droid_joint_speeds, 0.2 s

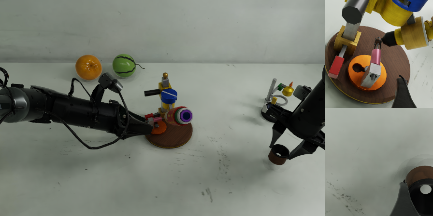R joints 1 115 -81 11 56 36, 403 -250 57, 8 17 -98, -63 -75 -19, 38. L joints -6 127 -84 -79 59 100, 453 61 79, 19 -87 -46, -86 -37 35, 42. Camera 18 28 527, 74 -2 -67, -1 -100 1

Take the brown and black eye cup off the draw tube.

[0.01, 0.03, 0.06, -0.02, -0.07, 0.04, 0.73, 0.00, 0.00, 0.00, 0.00, 0.00, 0.00, 0.58]
